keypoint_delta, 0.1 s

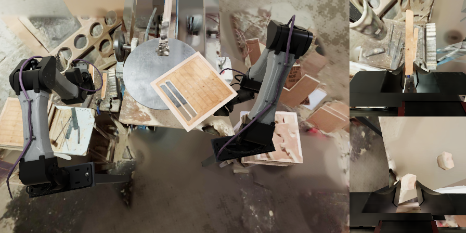R 202 914 315, -72 69 -4, 27 33 91, 44. L -450 975 466, -14 72 68, 99 5 15, 21. Camera 702, 0 96 29, 100 0 0

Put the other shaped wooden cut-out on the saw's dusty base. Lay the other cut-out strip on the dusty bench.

R491508523520522533491489455 L483555522489500497531503506
